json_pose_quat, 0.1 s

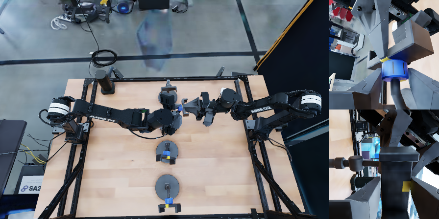R 81 -78 205, -2 100 0, 0 0 100, 30. L 78 -47 207, 58 -69 -43, -61 -2 -79, 28. Camera -261 18 923, 42 0 -91, -2 -100 0
{"right": {"position": [0.081, -0.078, 0.205], "rotation": [0.010, 0.007, -0.708, -0.707], "gripper": 0.030}, "left": {"position": [0.078, -0.047, 0.207], "rotation": [0.055, -0.477, 0.697, -0.532], "gripper": 0.028}}

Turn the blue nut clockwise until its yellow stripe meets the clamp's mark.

{"right": {"gripper": 0.018}, "left": {"position": [0.077, -0.046, 0.206], "rotation": [0.119, -0.431, 0.690, -0.570], "gripper": 0.017}}
